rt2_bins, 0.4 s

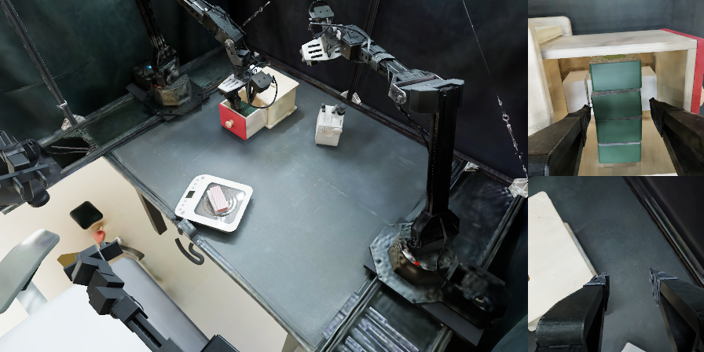R 300 91 192, 33 60 -73, 88 -47 1, 31. L 77 187 88, 0 -13 -99, -100 -1 0, 44. Camera -522 -440 794, 47 42 -77, 68 -74 1

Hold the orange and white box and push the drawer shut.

0 124 134 125 127 129 130 255 113 125 155 137 120 128 85
